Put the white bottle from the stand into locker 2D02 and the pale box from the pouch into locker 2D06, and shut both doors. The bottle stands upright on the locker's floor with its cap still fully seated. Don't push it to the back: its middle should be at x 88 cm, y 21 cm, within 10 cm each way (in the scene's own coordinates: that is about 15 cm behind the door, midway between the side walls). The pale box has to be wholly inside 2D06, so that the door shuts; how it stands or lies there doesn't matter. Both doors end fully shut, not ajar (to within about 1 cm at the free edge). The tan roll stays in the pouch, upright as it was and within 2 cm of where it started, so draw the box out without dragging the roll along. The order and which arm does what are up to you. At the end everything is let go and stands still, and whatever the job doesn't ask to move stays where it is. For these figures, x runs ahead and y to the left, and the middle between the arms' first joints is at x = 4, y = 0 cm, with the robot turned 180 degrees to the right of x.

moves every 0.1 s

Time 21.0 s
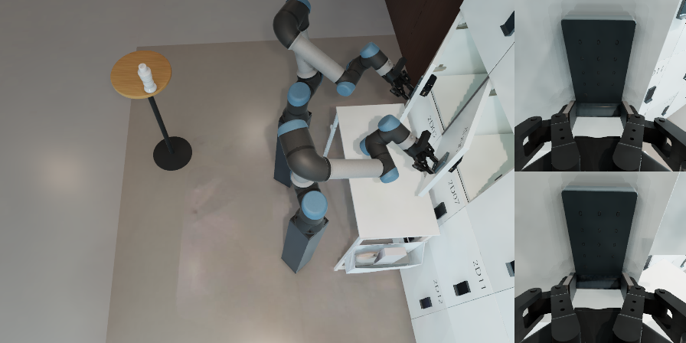C564 R677864530574550455448500415050 L685864434576550457451500413050

R479500515500509500490 L483500514500508500490
R478500516500509500490 L482500515500508500490
R483500513500507500490 L487500512500506500490
R483500513500507499490 L487500512500506500490
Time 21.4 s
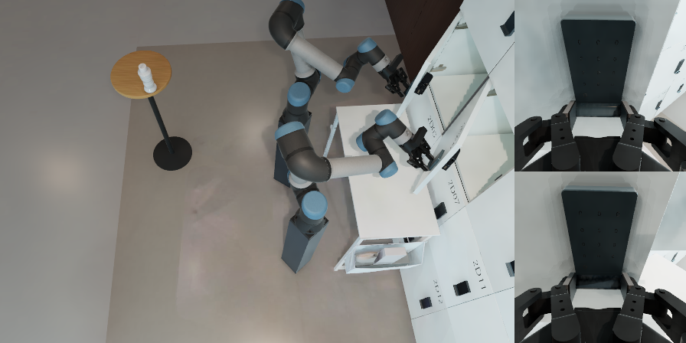C564 R672864534570550449441500419050 L680864438572550452445500417050

R483500514500507499490 L487500513500507500490
R482500515500508500490 L486500514500507500490
R481500516500508500490 L485500515500508500490
R481500517500509500490 L485500516500508500490
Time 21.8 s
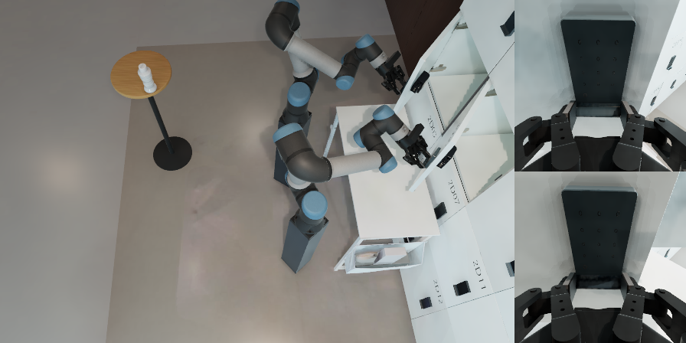C564 R668864537567550445436500423050 L677864441569550448440500420050

R480500518500509500490 L485500516500509500490
R484500514500507500490 L489500513500507500490
R485500514500507500490 L489500513500507500490
R485500515500507500490 L489500514500507500490
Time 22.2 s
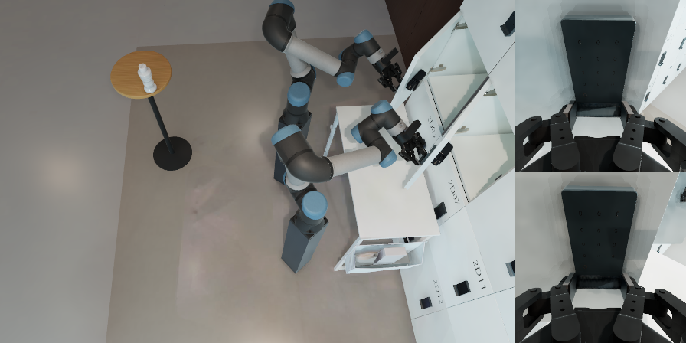C564 R665864541563550441431500427050 L673864444566550444435500424050

R484500516500508500490 L488500515500507500490
R483500518500509500490 L487500517500508500490
R483500519500509500490 L487500517500508500490
R483500519500509500490 L487500518500509500490
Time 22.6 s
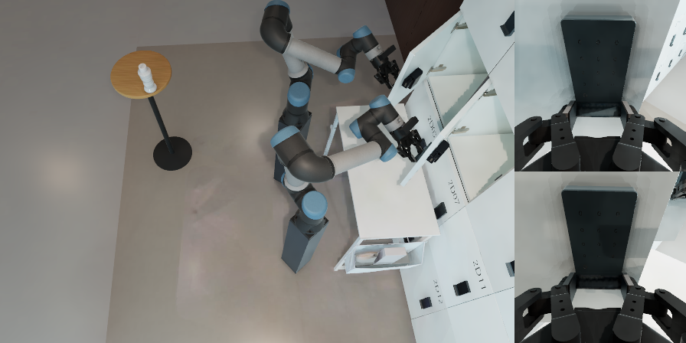C564 R661864545559550436427500432050 L670864448562550439430500428050

R486500515500507500490 L490500514500507500490
R487500515500507500490 L490500515500507500490
R487500516500507500490 L490500515500507500490
R486500517500508500490 L490501517500508500490
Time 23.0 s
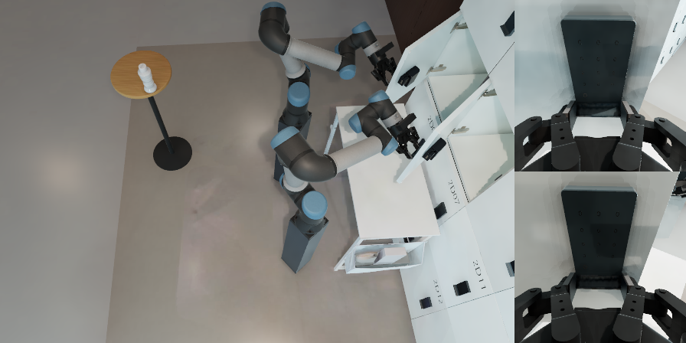C564 R658864549555550433423500437050 L667864451558550436426500433050

R486500519500509500490 L489501518500508500490
R485500519500509500490 L489501519500508500490
R485500520500509500490 L488500519500509500490
R488500515500507500490 L492500515500507500490
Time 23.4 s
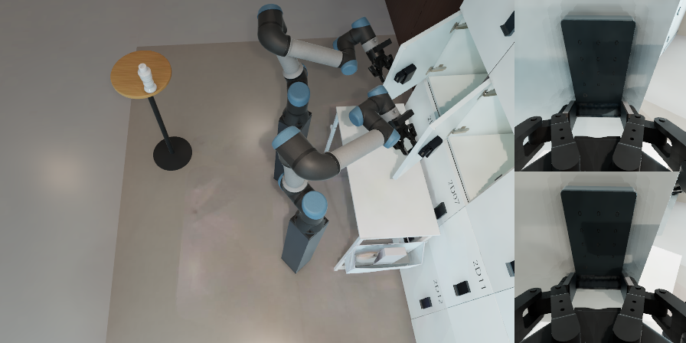C564 R655864554550550429418500442050 L664864455554550432422500438050

R488500515500507500490 L492501516500507500490
R489500516499508500490 L492501516500507500490
R488500517499508500490 L491501518500508500490
R487500519499509500490 L491501519500508500490
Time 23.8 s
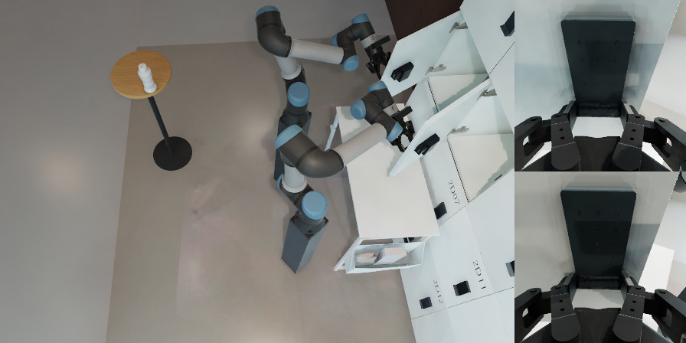C564 R653864558546550427415501447050 L661864459550550429418500443050

R490500514499507500490 L493501516500507500490
R490500514499507501490 L493501515500506500490
R490500514500507501490 L494501515500506500490
R491500513500507501490 L494501514500506500490
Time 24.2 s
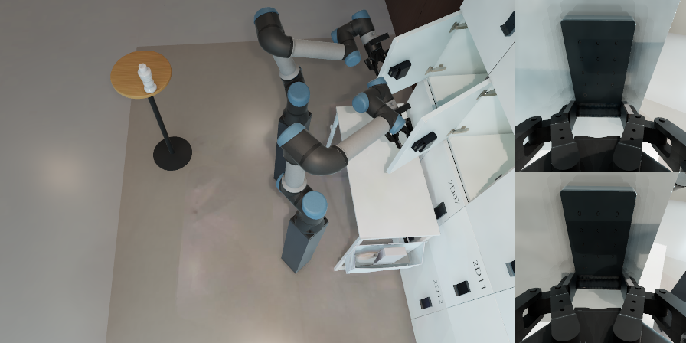C564 R651864562541550424412501452050 L659864463546550426415500447050

R491500512500506500490 L495501514500506500490
R492500511499506500490 L495501513500505500490
R493500511499505500490 L496501513500505500490
R494500507499504500490 L497501510500504500490
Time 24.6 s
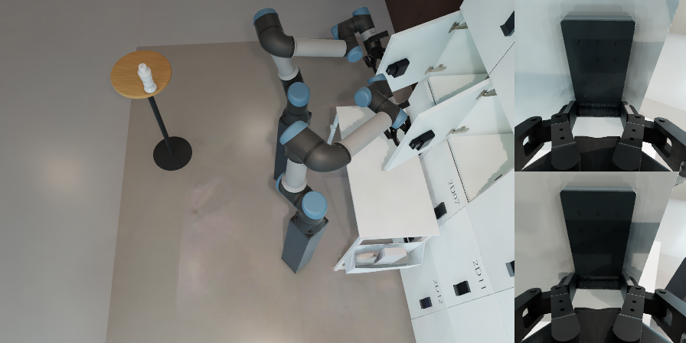C564 R649864566538550422410501457050 L658864466543550425413500451050

R495500504499503501490 L499501507
R496500502499502501520 L500501504500502500521
R497500500499501501520 L501501503500501500521
R497500499499501501520 L501501502500501500521
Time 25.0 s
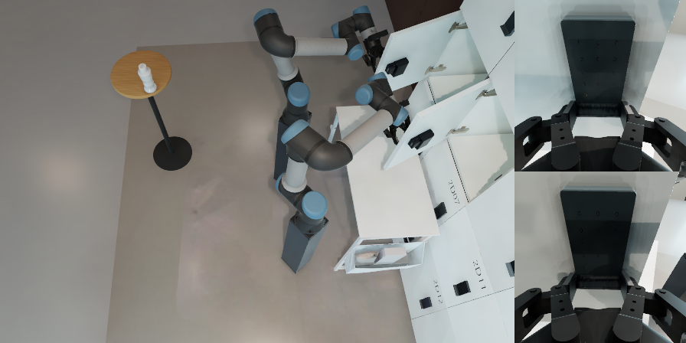C564 R649864567537550422409501458051 L657864467542550424412500452050

R497500498499501501520 L501501501500500500521
R498500498499500500519 L501501501500500500521
R498500499 L501500501500500500508
hold
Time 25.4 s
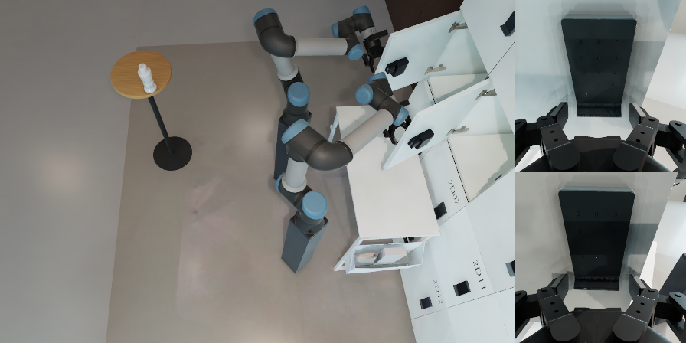C564 R648864567536550421409500458070 L657864467541550424412500452071

hold
hold
hold
hold
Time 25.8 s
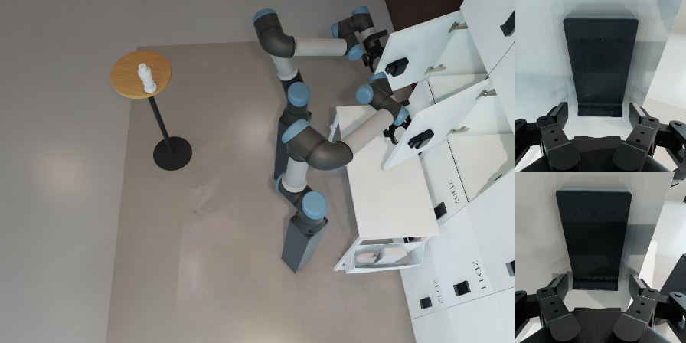C564 R648864566536549421409500458070 L658864467541550424412500452071

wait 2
R498497505 L498497503
R496494509 L496495507
R494491514 L494493511
R493489517 L493491513
R494490514 L494493511
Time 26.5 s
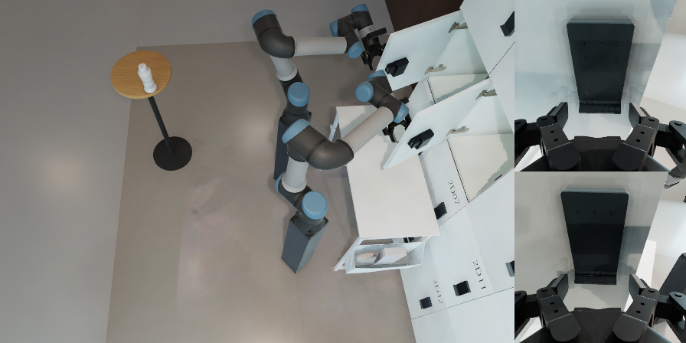C564 R647863569536550421409500458070 L656863469541550424412500452071

R493490515501499500500 L492493510501500501500
R493491516 L491492510
R494492512 L492494507
R493493514501497500500 L490494505502499502500
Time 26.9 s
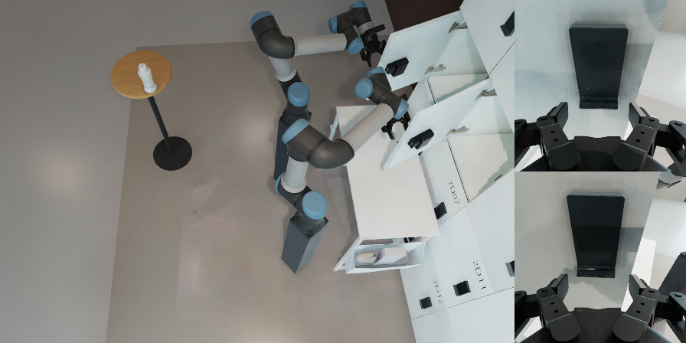C564 R645861573537550422410500457070 L655861471541550424412500452071

R492494516501496501500 L487494503503498502500
R493495513501496500500 L489496501503498502500
R492496515501495501507 L487496498504498502500
R492497516501494501507 L486497496504497502500
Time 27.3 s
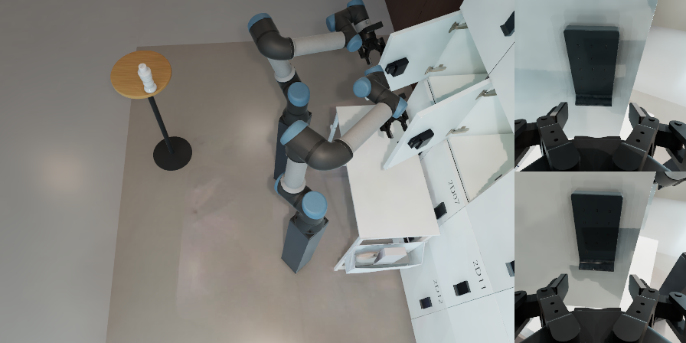C564 R643860576539551423411500454070 L652860472541553426413499451071

R490497518501493501507 L484497493505497503500
R490497520502492501507 L483497492506497503500
R489498521502491501500 L482497491506497504500
R488498522502491501500 L482498491506497504500
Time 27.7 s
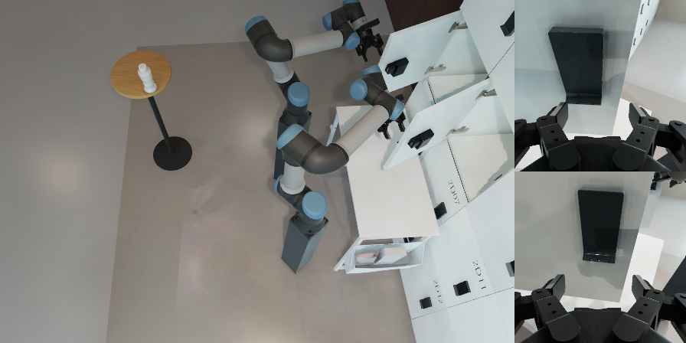C564 R641859581544552427414500448077 L648859470542557429414499449071

R490499517501493501500 L486499492505497503500
R490499517501493501500 L486499492505497503500
R490500517501492501500 L486499491505497503500
R489500519501492501500 L485498489505497504500
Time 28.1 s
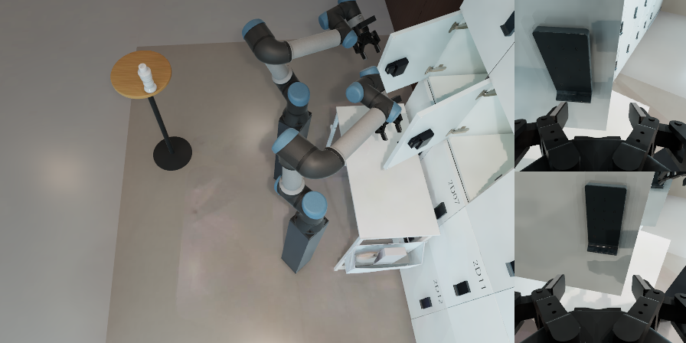C564 R638859585548553430418500443077 L644858469542561433416499446071

R488500520502491501500 L484498488506497504500
R488500521502491501500 L484498487506497504500
R487500521502490501500 L483498487506497504500
R490500517501492501500 L487499490505498503500
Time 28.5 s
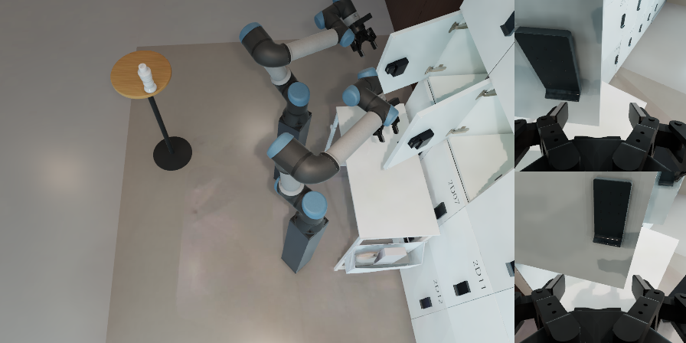C564 R636859590553554435422500437077 L640858466542566437417499444071

R490500517501492501506 L488499489505497504500
R489500517501492501506 L489499488506497504500
R488501518501492501506 L488499486506497505500
R487501519501491501506 L488499484507497505500
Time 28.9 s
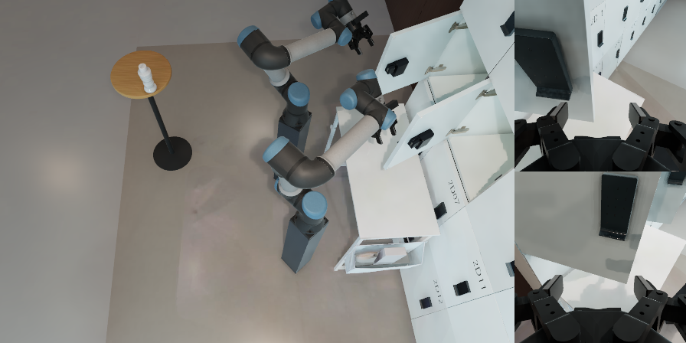C564 R633859594557555439427500432082 L638857464541570441419499442071

R486501520501490502500 L487499484507497505500
R486501520501490502500 L487499483507497505500
R489501516501492501500 L490500487506497504500
R489501516501492501500 L491500486506497505500
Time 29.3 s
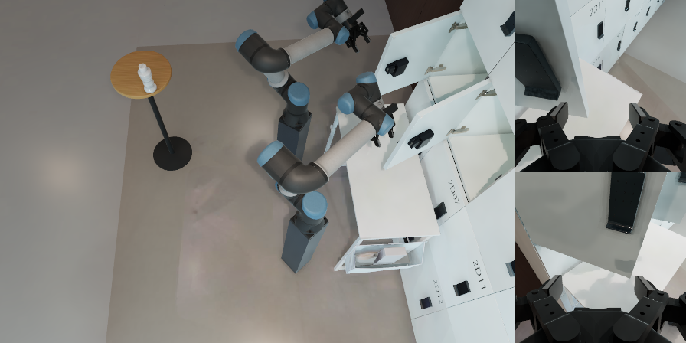C564 R630859598560556444432500427083 L635857461540574446420499440071

R488501516501492501500 L492500485506497505500
R487501518501491501500 L492500483506497506500
R486502519501490501500 L491500482506497506500
R485502519501490501500 L491500481507497506500
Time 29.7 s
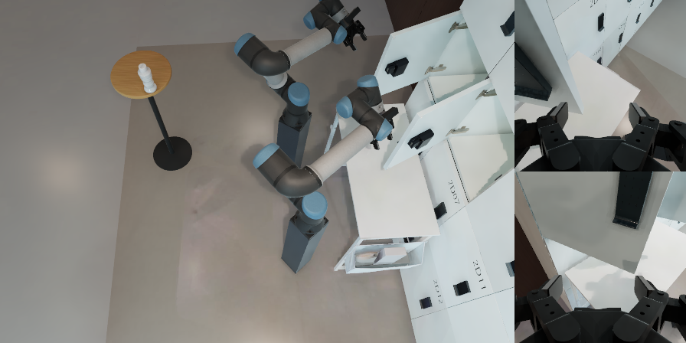C564 R627859603564557449438500422083 L632857457537579452422498437071

R485502520501490501500 L491500481507497506500
R488502515500492501500 L493500485506497505500
R488502515500492501500 L493500485506497505500
R487502515500491501500 L494500484506497505500
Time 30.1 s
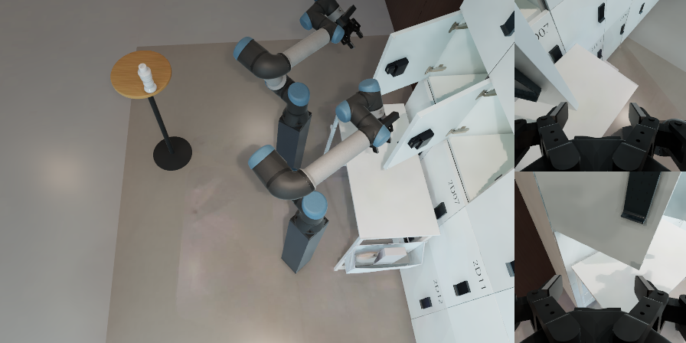C564 R624860607568558454444500417083 L630856453535583457424498435071

R486502517500491501500 L493500483506497506500
R485502518501490501500 L493500482507497506500
R484502519501489501500 L493500481507497507500
R484502519501489501500 L493500480507497507500
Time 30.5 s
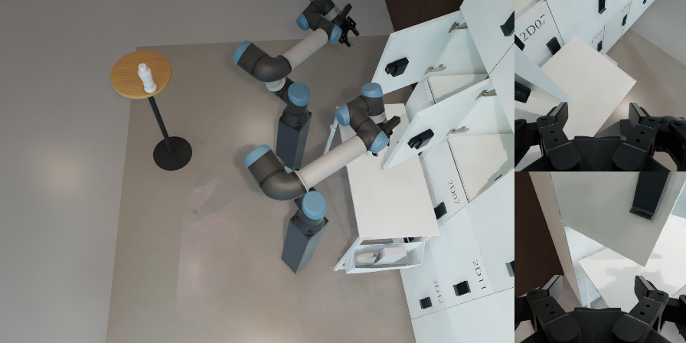C564 R620860611571558460451500413083 L629856449531587462426497432071

R487502515500491501500 L495500484505497505500
R487502515500491501500 L495501484505497505500
R487502515500491501500 L495501484506497505500
R485503516500491501500 L495501482506497506500
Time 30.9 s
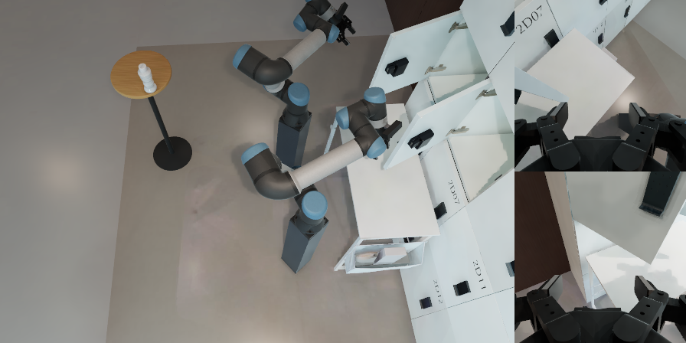C564 R617861615573559466458499409083 L628856446528590468428497430071

R484503518501490501500 L495501481507497507500
R484503518501490501500 L494501480507497507500
R483503519501489501500 L494501480507497507500
R487502515500491501500 L495501484505497506500
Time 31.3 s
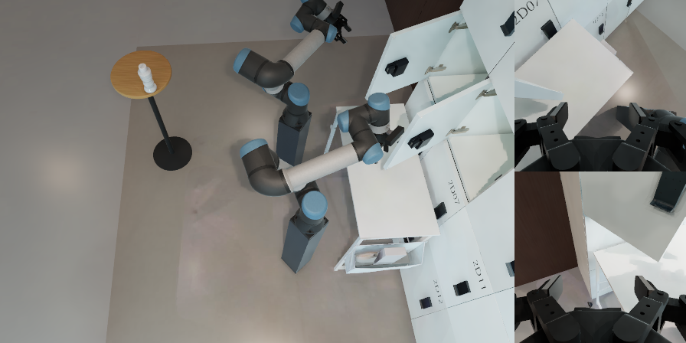C564 R613861619575560473466500406083 L626855441524593474431498428071

R487502515500491501500 L495501484505497506500
R486502515500491501500 L495501484505497506500
R485503516500490501500 L495500482506497506500
R484503517500490501500 L495499481507497506500
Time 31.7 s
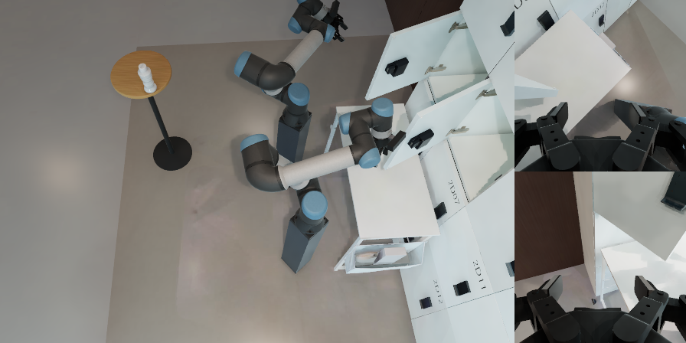C564 R610862623577560478473499404083 L625856437520596478433497426071

R483503518500489501500 L495499480507497506500
R483503518500489501500 L495499480507497506500
R487502514500491500500 L496499484506497505500
R487502514500492500500 L496499485505498505500
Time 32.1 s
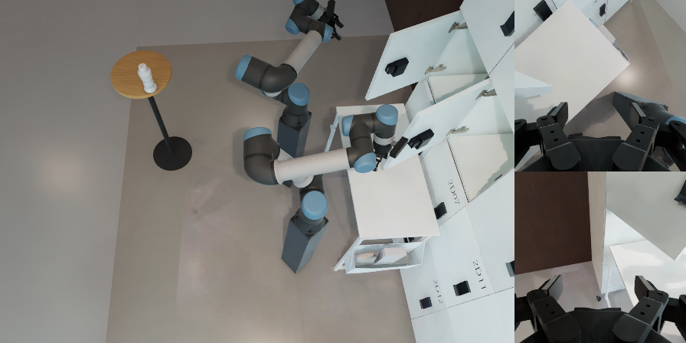C564 R606862627578560485482499402083 L624856433515598484435498424071

R488502513501493500500 L496499486505498505500
R488502513501493501500 L496498486505498505500
R489503512501493501500 L496498486505498504500
R489502512500493501500 L497498487504498504500
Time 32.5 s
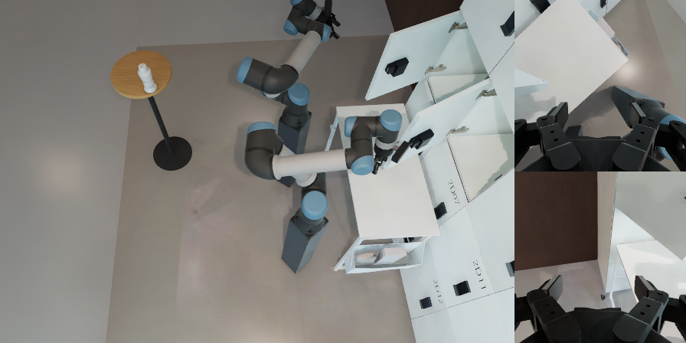C564 R603863630579561490488500401083 L623855430511599488437498423071

R490502511500493501500 L497499488504498503500
R491502510500494501500 L497499489503498503500
R492502509500495500500 L497499490503498503500
R493502508500495500500 L498499491503499503500
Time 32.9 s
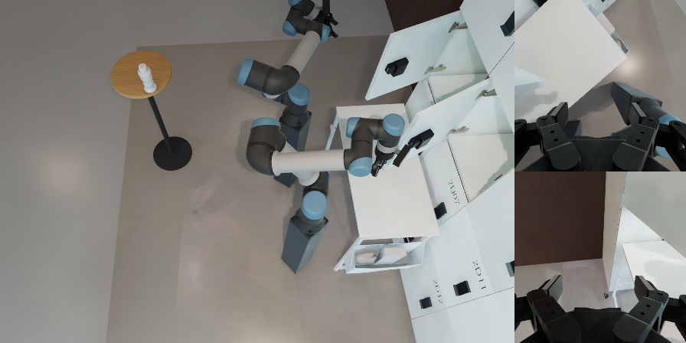C564 R601863632579561494493500400083 L623855427509599492438499421071

R493502507500496500500 L498499492503499503500
R494502507500496500500 L498499493503499502500
R494501506500496501500 L498499493502499502500
R495501506500497501500 L499500494
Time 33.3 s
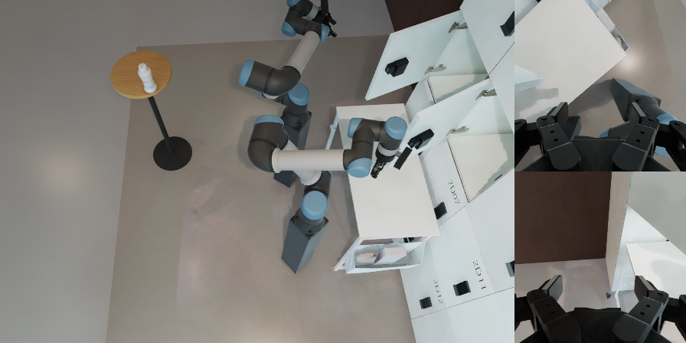C564 R599863634579561497496500400083 L622855426506600494439499421071

R496501504 L499500495
R497501504 L499500495501500501500
R497501504500498500500 L499499496
R497501504 L499499496502500501500
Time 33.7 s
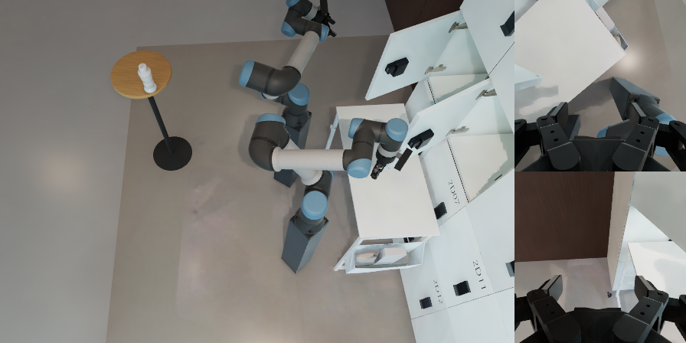C564 R598863634579561498498500400083 L622855425505600495440499420071

R497500504 L499499496
R497501504500498500500 L499499496
R497501504 L499499496501500501500
R498501504500498500500 L499499496
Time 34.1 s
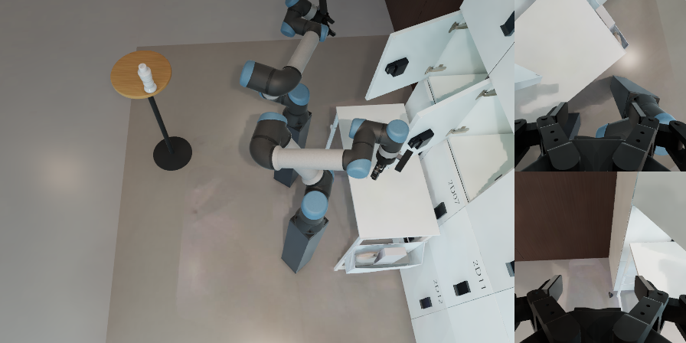C564 R598863635579561500500500400083 L622855424505600496440500420071

R498501504 L499500496501499501500
R498501504500498501500 L499500496
R497502504 L499500496501499501500
R497502504500498501500 L499500496
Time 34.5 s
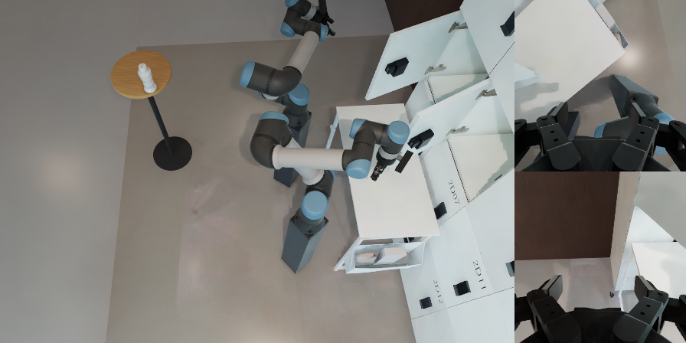C564 R597863636579561501501500400083 L621855423504600497441500420071

R497502504 L499500496501500501500
R498501503 L499500496
R499501502 L500500497
L500500498
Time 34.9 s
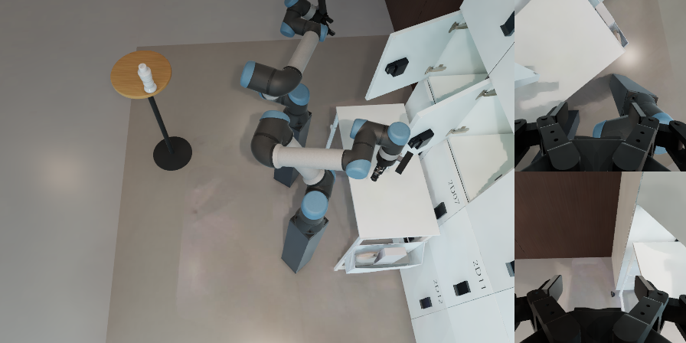C564 R597863637579562502502501400083 L621855423503600497441500419071

hold
hold
hold
L505501497501499501500
L518507492502497502500
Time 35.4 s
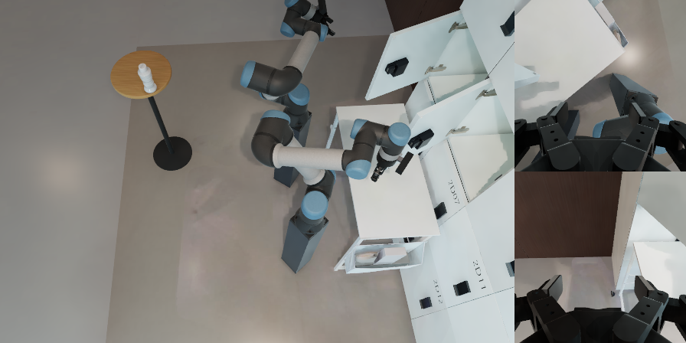C564 R597864637579562502502500400083 L622855422503600498441500419071

L537516484503494503500
L559530472504490504500
L581546460506485506500
L597566447508481507500
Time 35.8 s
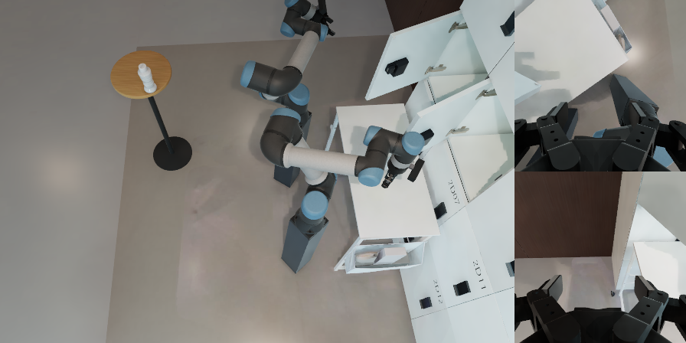C564 R597864637579562502502500400083 L634861416500600501447501415071

L579557456507485505500
L584574447509483505500
L586592439511481505500
L567578450509484504500
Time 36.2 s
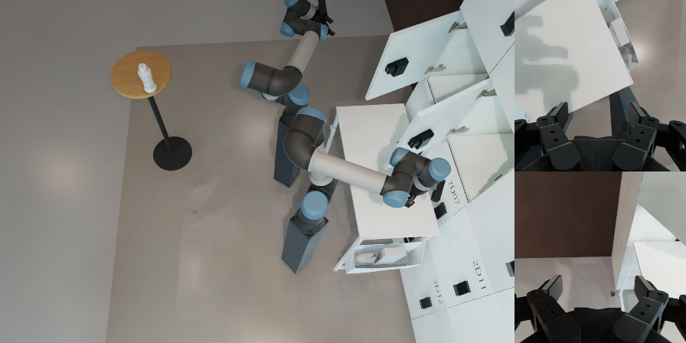C564 R597864637579562502502500400083 L655877403494600508460505409071

L570598442511481504500
L549576458509486503500
L551598450511484503500
L549619443513481502500
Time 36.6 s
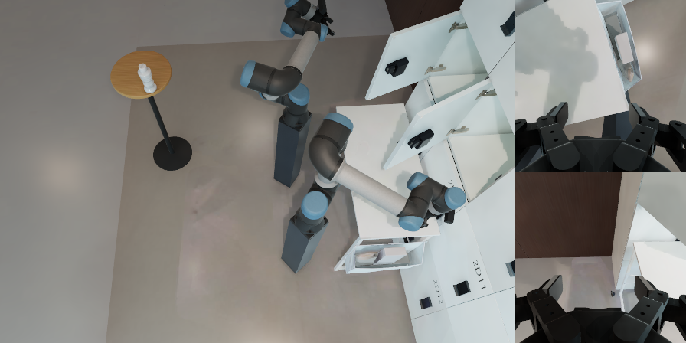C564 R597864637579562502502500400083 L670898391490598515472512405071

L538600454511485501500
L533617450513483500500
L525627452514482500500
L517603463511486500500
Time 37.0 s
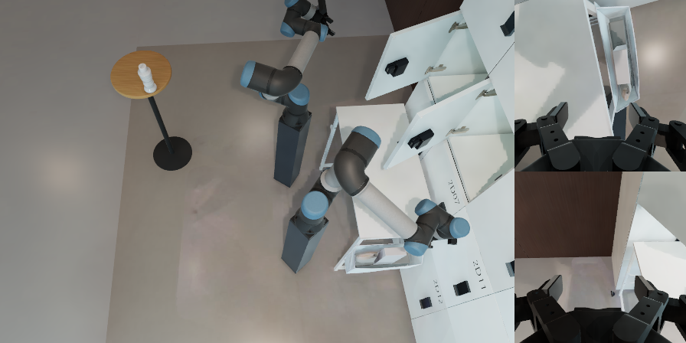C564 R597864637579562502502500400083 L679926378486596524486522403071

L511611465512485499500
L504611469512486498500
L499610473512487497500
L496599478511488497500
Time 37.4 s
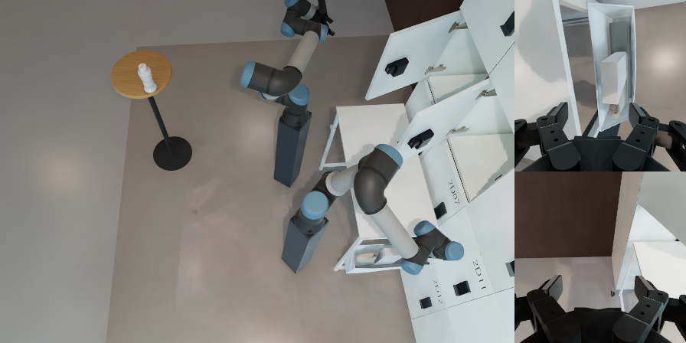C564 R597864637579562502502500400083 L681952370484594532498532405071

L494577486509491498500
L495552492506494498500
L496531497503496499500
L497517499
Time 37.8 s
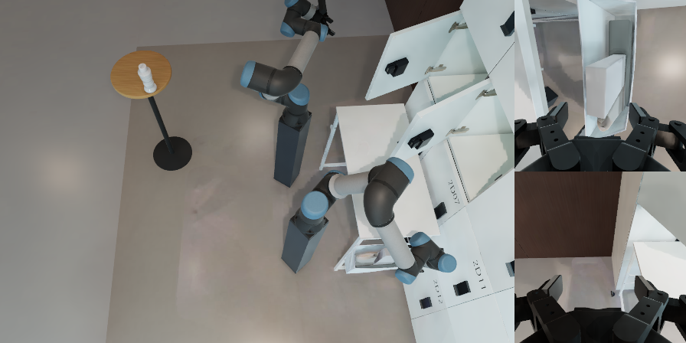C564 R597864637579562502502500400083 L680966367484592536504537407071

L498509501
L498505501
L499503502
L499502502
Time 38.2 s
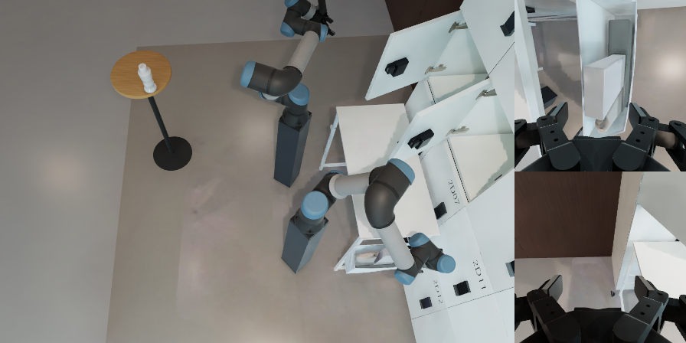C564 R597864637579562502502500400083 L680968367484592536505537407071

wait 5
R499501501
R496503503500499502500
R492508507500497504500
R485513512500496507500
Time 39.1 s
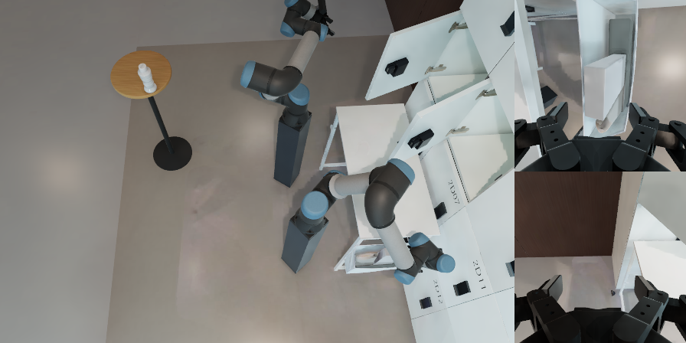C564 R596864637578563503503501400083 L680968367484592536505537407071

R478519518501495510500
R469525522501494513500
R461531526501493517500
R451536528501492520500
